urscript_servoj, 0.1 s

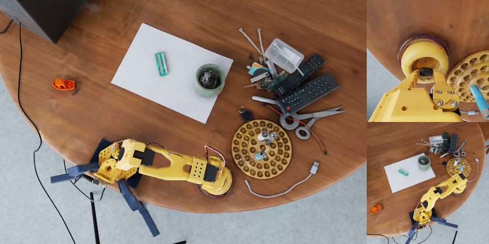R joints 77 22 -15 72 78, 63 -258 55, 5 -19 -98, 100 -3 6, 21. Camera -10 -197 880, 19 10 -98, 45 -89 0
servoj([1.3388, 0.3873, -0.2671, 1.2480, 1.3614])
rq_move(215)

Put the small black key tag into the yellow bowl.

servoj([1.3436, 0.3911, -0.2434, 1.2307, 1.3650])
rq_move(192)
